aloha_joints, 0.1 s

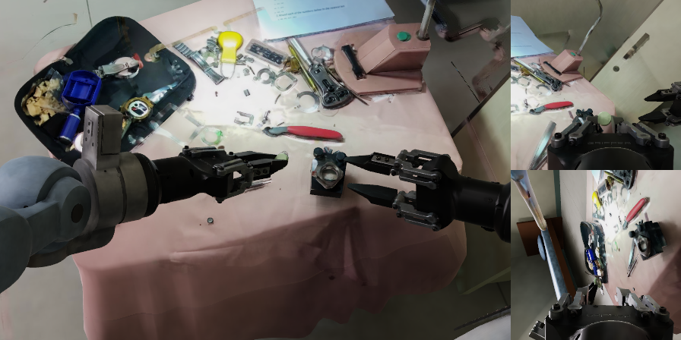R joints -76 40 1 117 131 -7 7, 373 -51 144, 61 70 -36, -40 -11 -91, 40. L joints -2 -35 74 -89 -86 0 34, 422 32 124, 16 -91 -38, -76 -36 54, 20. Camera 47 200 847, 45 -17 -88, -26 -96 5
[-0.041, -0.615, 1.291, -1.548, -1.502, -0.004, 0.598, 0.19, -1.322, 0.696, 0.019, 2.042, 2.283, -0.121, 0.117, 0.39]

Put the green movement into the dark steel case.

[-0.136, -0.630, 1.302, -1.702, -1.418, 0.165, 0.339, 0.14, -1.374, 0.585, 0.026, 2.162, 2.120, -0.012, 0.193, 0.38]
